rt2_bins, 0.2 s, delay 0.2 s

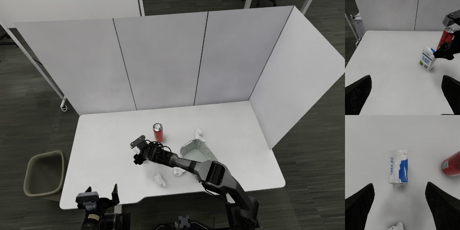R 311 161 144, 43 35 -83, 64 -77 1, 72. L 111 307 259, 87 0 -49, 2 -100 2, 100. Camera -107 19 1074, 57 -2 -82, -7 -100 -2

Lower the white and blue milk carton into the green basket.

0 128 128 128 128 128 128 72 128 128 128 128 128 128 0
